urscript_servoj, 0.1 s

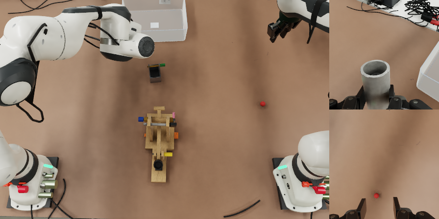R joints 4 -16 8 -130 2 113 -14, 445 -431 332, 0 -1 -100, 44 -90 1, 44. L joints -53 21 7 -115 59 121 -124, 545 225 189, 57 47 -67, 64 -77 1, 36. Camera -239 -15 1154, 42 1 -91, 0 -100 -1
servoj([0.0732, -0.2866, 0.1338, -2.2655, 0.0279, 1.9746, -0.2464]) # right
rq_move(129) # right
servoj([-0.9258, 0.3600, 0.1202, -2.0149, 1.0257, 2.1117, -2.1578]) # left
rq_move(152) # left

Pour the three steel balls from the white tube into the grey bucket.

rq_move(127) # right
servoj([-0.9371, 0.2961, 0.0801, -2.0506, 0.9861, 2.1438, -2.0728]) # left
rq_move(255) # left
